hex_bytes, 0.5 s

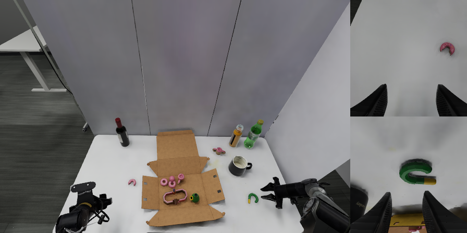R 460 880 326, -53 82 20, -29 4 -96, 31. L -314 732 248, -12 81 57, 98 0 21, 52. Camera 945, 1 71 71, 100 -1 0

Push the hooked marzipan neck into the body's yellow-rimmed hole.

8567C28268007B9897B228007FF8008008008007C3
